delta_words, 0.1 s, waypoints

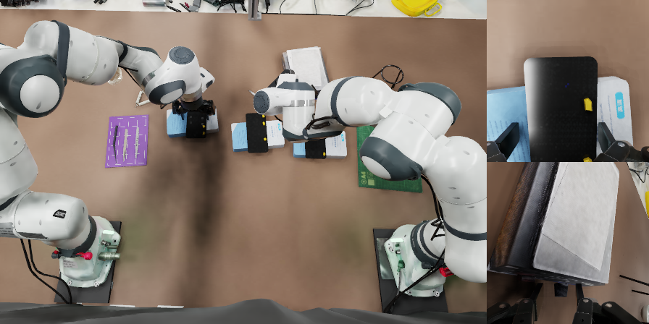R 259 1087 687, 59 67 46, 62 -74 27, 40. L -177 1087 604, -2 100 -1, 100 2 -1, 88. Camera 1118, 0 93 36, 100 0 0

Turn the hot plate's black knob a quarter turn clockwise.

R right 3 up 1 near 2 cw 1 open 1 L right 0 tipaway 0
